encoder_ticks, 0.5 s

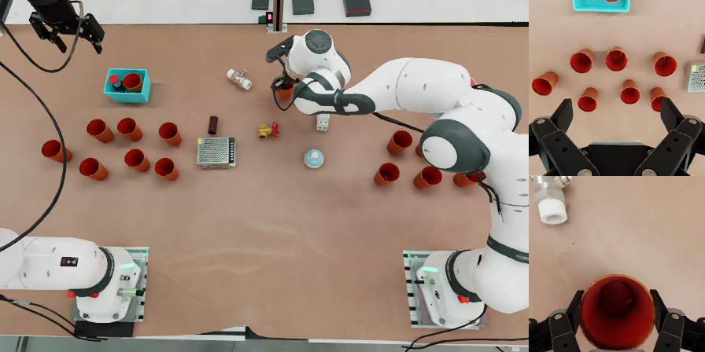R joints 28 52 12 -79 -19 150 10, 654 -23 78, 30 22 -93, 61 -80 1, 69. L joints 1 0 -2 -102 2 95 -2, 531 517 393, -10 3 -99, -2 -100 -3, 89. Camera -39 29 1061, 32 2 -95, 1 -100 -1
2368,2634,2182,1150,1838,3754,2164,69,2058,2043,2028,892,2068,3124,2026,89

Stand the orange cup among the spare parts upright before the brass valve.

2401,2408,2201,969,1836,3708,2285,27,2099,1908,2073,541,2055,3324,2004,89
